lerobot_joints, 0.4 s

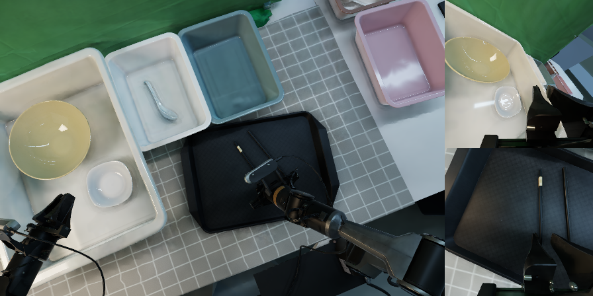R joints 38 85 -36 -21 25 41, 248 -140 40, 36 9 -93, 26 -96 0, 31. L joints 38 84 -52 -78 66 71, 360 322 227, 75 -56 -34, -29 -75 60, 22. Camera 217 0 982, 17 -7 -98, -34 -94 0
{"right_j1.pos": 37.6, "right_j2.pos": 85.4, "right_j3.pos": -36.1, "right_j4.pos": -21.2, "right_j5.pos": 25.0, "right_j6.pos": 40.8, "right_grip.pos": 31, "left_j1.pos": 38.2, "left_j2.pos": 83.7, "left_j3.pos": -51.9, "left_j4.pos": -78.4, "left_j5.pos": 66.1, "left_j6.pos": 70.5, "left_grip.pos": 22}

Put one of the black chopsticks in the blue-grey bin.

{"right_j1.pos": 36.8, "right_j2.pos": 90.7, "right_j3.pos": -34.2, "right_j4.pos": -28.3, "right_j5.pos": 18.4, "right_j6.pos": 48.4, "right_grip.pos": 27, "left_j1.pos": 38.2, "left_j2.pos": 83.7, "left_j3.pos": -51.9, "left_j4.pos": -78.4, "left_j5.pos": 66.1, "left_j6.pos": 70.5, "left_grip.pos": 23}
